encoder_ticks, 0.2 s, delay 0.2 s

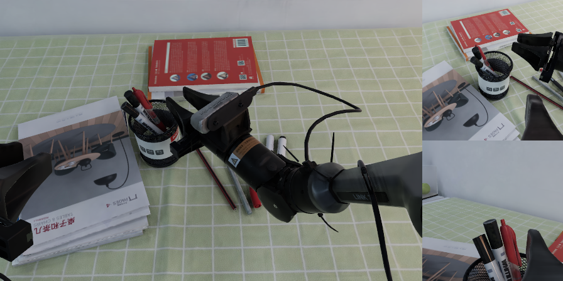R joints 43 122 -66 -1 -59 -1, 422 100 157, 72 69 6, 69 -72 -3, 27. L joints -23 34 -46 -1 43 -1, 200 210 304, 83 -35 -43, -39 -92 0, 26. Camera 21 32 558, 62 3 -78, 2 -100 -3
2537,3441,1293,2039,1376,2039,27,1787,2432,1523,2031,2533,2040,26

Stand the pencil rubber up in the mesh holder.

2538,3429,1313,2041,1359,2037,27,1784,2432,1519,2035,2533,2034,27
